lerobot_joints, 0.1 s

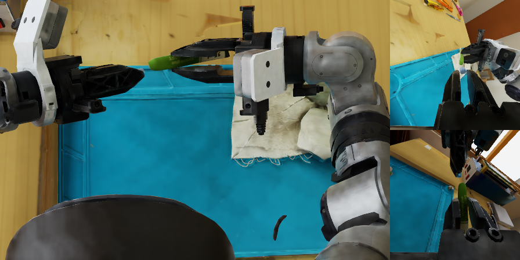R joints -41 -28 22 54 17 -55 75, 286 -53 91, 7 96 -28, 86 9 51, 13. L joints -24 30 -8 -9 -100 63 16, 263 2 106, 33 -86 -39, -33 -50 80, 10. Camera 2 0 853, 26 -8 -96, -1 -100 8
{"right_j1.pos": -40.6, "right_j2.pos": -27.9, "right_j3.pos": 21.9, "right_j4.pos": 54.3, "right_j5.pos": 17.5, "right_j6.pos": -55.1, "right_j7.pos": 75.1, "right_grip.pos": 17, "left_j1.pos": -24.4, "left_j2.pos": 30.2, "left_j3.pos": -7.7, "left_j4.pos": -9.1, "left_j5.pos": -99.9, "left_j6.pos": 63.1, "left_j7.pos": 15.9, "left_grip.pos": 13}

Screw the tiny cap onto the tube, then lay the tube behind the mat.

{"right_j1.pos": -40.6, "right_j2.pos": -28.0, "right_j3.pos": 22.0, "right_j4.pos": 54.3, "right_j5.pos": 17.5, "right_j6.pos": -55.0, "right_j7.pos": 74.9, "right_grip.pos": 0, "left_j1.pos": -24.9, "left_j2.pos": 30.1, "left_j3.pos": -7.9, "left_j4.pos": -8.3, "left_j5.pos": -99.9, "left_j6.pos": 63.2, "left_j7.pos": 15.4, "left_grip.pos": 0}
